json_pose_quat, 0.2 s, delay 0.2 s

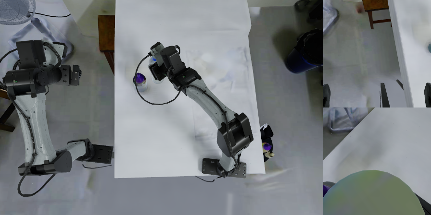R 404 48 181, 50 52 -69, 71 -70 -1, 62. L 271 357 318, 47 0 -88, 0 -100 0, 98. Camera 2 0 1081, 23 0 -97, 11 -99 2
{"right": {"position": [0.404, 0.048, 0.181], "rotation": [0.157, -0.848, -0.354, -0.362], "gripper": 0.062}, "left": {"position": [0.271, 0.357, 0.318], "rotation": [0.002, -0.970, 0.001, -0.241], "gripper": 0.098}}

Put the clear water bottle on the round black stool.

{"right": {"position": [0.396, -0.057, 0.244], "rotation": [0.166, -0.832, -0.357, -0.391], "gripper": 0.022}}
